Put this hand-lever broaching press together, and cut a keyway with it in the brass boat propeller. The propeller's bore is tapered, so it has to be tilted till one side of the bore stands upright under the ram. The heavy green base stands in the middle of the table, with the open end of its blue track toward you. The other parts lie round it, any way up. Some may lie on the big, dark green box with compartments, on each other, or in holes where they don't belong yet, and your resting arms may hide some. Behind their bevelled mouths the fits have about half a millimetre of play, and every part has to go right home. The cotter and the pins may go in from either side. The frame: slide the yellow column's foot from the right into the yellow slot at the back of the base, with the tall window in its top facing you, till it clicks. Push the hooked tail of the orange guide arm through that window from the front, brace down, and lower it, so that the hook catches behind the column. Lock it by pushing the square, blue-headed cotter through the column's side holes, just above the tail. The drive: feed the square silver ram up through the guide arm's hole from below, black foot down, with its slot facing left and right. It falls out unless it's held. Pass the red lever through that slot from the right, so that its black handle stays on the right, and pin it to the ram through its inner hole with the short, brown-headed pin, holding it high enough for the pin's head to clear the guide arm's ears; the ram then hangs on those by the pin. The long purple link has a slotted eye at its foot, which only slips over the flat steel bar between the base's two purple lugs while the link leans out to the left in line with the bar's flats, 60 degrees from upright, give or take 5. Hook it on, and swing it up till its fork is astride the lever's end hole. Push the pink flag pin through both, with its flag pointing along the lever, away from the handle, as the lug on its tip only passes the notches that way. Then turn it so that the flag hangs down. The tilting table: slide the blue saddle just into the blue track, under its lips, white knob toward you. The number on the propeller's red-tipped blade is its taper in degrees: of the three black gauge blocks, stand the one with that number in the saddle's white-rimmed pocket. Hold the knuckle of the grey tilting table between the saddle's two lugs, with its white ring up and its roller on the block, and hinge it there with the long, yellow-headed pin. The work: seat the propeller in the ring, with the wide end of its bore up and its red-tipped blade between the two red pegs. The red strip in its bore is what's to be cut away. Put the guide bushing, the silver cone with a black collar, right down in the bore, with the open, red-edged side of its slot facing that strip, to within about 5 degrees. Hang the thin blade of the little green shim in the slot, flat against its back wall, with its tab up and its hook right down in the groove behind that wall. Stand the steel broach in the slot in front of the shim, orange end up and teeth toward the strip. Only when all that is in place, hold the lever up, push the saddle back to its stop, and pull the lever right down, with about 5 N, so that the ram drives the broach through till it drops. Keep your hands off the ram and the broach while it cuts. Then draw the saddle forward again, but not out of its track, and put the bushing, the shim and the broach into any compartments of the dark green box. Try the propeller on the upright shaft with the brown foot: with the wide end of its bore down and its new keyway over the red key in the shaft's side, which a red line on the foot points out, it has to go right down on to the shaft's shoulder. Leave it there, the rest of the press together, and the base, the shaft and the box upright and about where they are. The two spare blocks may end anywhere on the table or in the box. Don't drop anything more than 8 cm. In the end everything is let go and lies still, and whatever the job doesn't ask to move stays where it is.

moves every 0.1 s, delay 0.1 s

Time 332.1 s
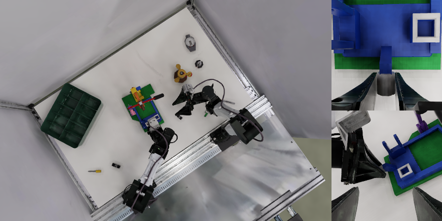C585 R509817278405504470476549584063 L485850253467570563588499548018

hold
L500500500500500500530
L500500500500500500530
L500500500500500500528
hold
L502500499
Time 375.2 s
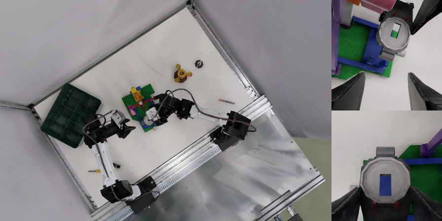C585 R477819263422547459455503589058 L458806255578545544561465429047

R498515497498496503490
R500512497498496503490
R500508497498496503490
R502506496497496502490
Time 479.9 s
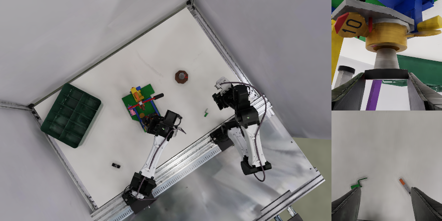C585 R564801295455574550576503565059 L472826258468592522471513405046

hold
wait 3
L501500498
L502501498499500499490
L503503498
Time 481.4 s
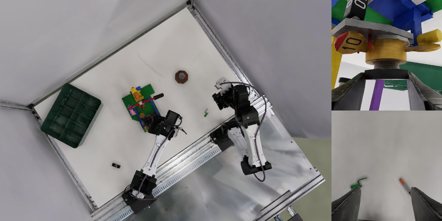C585 R564801295455574550576503565059 L473829258468592522470512405046

L502510501
L502510501
L502510501
L503510501
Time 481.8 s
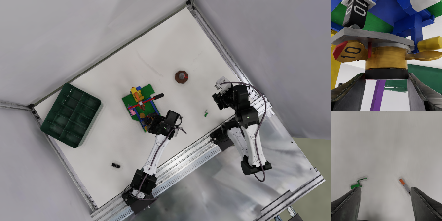C585 R564801295455574550576503565059 L473831258468592522470512405046

L503512501
L500500500500500500490
hold
hold
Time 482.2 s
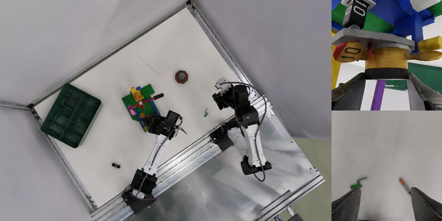C585 R564801295455574550576503565059 L473831258467592522469512406046

hold
L501501500500500499529
L501501500500500499529
L500501500500500499528
hold
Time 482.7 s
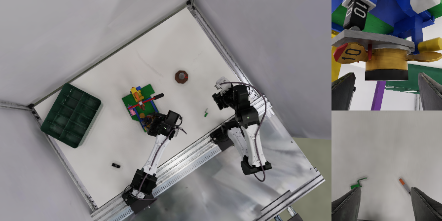C585 R564801295455574550576503565059 L474832258468592522469512406072

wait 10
L500492501502500501500
L501486502503499501500
L501480501503499502500
L500474500503499502500
L502466499504499502500
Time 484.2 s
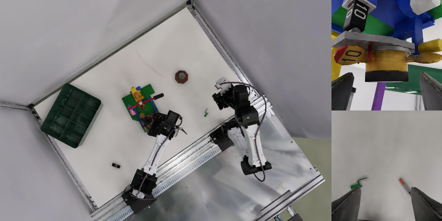C585 R564801295455574550576503565059 L474831259468592522469512406074

L504462496504499502500
L505456492503499501500
L505452490503498501500
R497505499499495496500 L495464488502494499500
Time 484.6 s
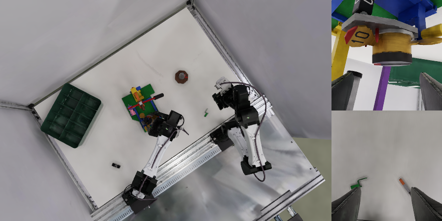C585 R564801295455574550576503565059 L476825259467591524468513406074

R494510498499489493500 L485479485500490497500
R492515497499485490500 L476487485501487495500
R494518497499483489500 L473488487503484493500
R495518498500482488495 L466486485506480490500
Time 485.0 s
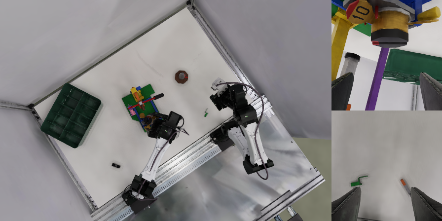C585 R561803294454577544570501572059 L474819257468592523473515405074

R496517499501482488495 L464483484508477488500
R496517498502481488494 L464483481509476487500
R496517498502481488500 L465483481509475487500
R496516498502481488500 L468486480509475487500
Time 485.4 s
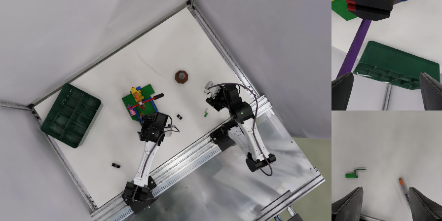C585 R558809292455582535556495583053 L462816252471593522494521402074

R495515499502481488500 L470487480510475487500
R495515499502481488500 L472488479510474486500
R496515498502480488500 L473488480511474486500
R497515498502480489494 L475488480512474486500
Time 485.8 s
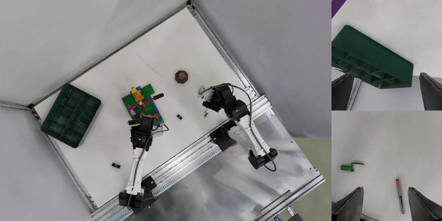C585 R556814290458587527539490592052 L452813245475594522519527406074

R497515497502480489494 L476489479512474487500
R497515497502480489494 L479490478512475487500
R496514496502480489500 L480490479512475487500
R497514496502480490500 L482491479512475487500
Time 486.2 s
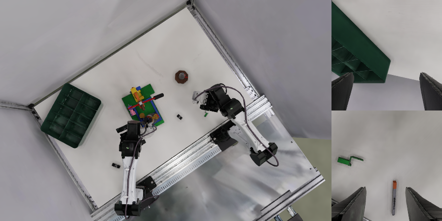C585 R553819288463591519520488597046 L444810237478594525544532416074

R498514495502480489500 L483492479513475487500
R498514495502480490500 L485493479513475487500
R498514495502479490500 L486493479514475487500
R499514495502480490495 L488492480514475487500
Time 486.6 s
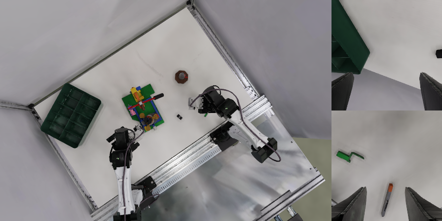C585 R551823286468594513500486599046 L437809229481594529565534432074

R499514494502480489495 L489493481514475487500
R499513493501479490494 L491493481515476487500
R500513492501479490500 L492494482515476488500
R502514491501479490500 L494494482515476488500
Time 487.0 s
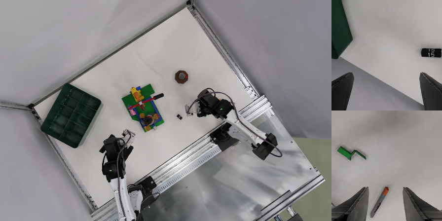C585 R549827283474596509480486597040 L433807221482592534582533453074

R502514489501479490500 L495494483516476488500
R502515488500479490500 L495495484516476488500
R503515487500479489500 L496496485516476489500
R504516486500479489500 L497495486517476489500
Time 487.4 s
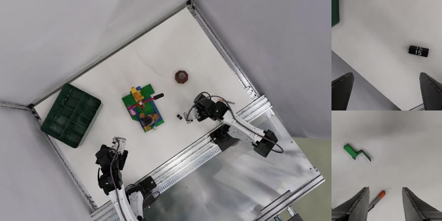C585 R549831279480598504460488591039 L431806213481590540593530478074

R505516484500479490500 L498495487517477489500
R507515484499480490500 L498495488518477489500
R508514484499480490500 L499495489518477490500
R509514485499480490500 L500496491518478490500
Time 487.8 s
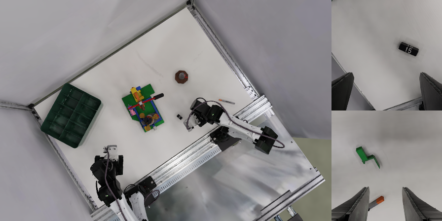C585 R549836273487599501442492581039 L430806206477586546597523504074

R510514485499480490500 L501496492518479491500
R510510489500485491500 L501495499515484493500
R510508491500486492500 L501495501514486493500
R510507492500487492500 L500495503513488494500
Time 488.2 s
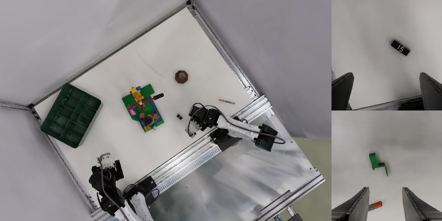C585 R550840268493600499429496570039 L430806201473582551595516525074

R511508492500488492500 L498496501513487494500
R511507493500490492500 L499496502512489496500
R510505496499493494500 L499495503512490496500
R508502499499496495500 L499496503511490495500
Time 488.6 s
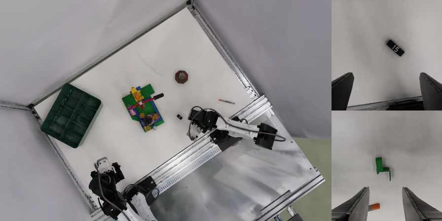C585 R551842266497600499422499562039 L431806199470579553592510538074

R508501500499497496500 L498496502511489495500
R508501500499498496500 L498496503510490495500
R508501499499498496500 L499495506509494497500
R508501499499499496500 L498494508508497498500
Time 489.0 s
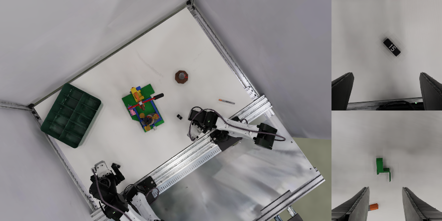C585 R551842266498600499420499560039 L431807197467578554588504547074

R507501499499500496500 L498495509506498499500
R506501500500500497500 L497495509506499499500
R505500499 L497495509505499500500
R503500500 L497495508505500500500
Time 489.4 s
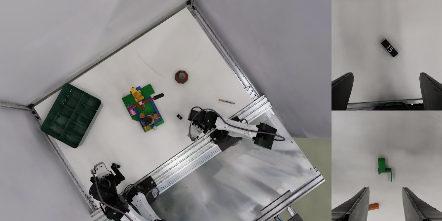C585 R551842265500600498419501559039 L431806198467576556587502549074

L498496505503500500500
L499497503
hold
hold
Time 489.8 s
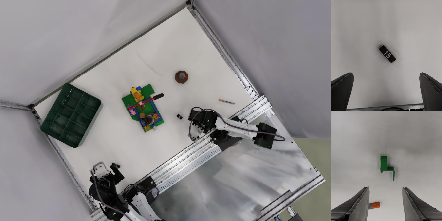C585 R552842265501600499419502559039 L431805200467574559587500549074

hold
R496499501500500502500
R493499502501500504500
R494510501501500503500
R494518501500500503500
R496519501
R493517501
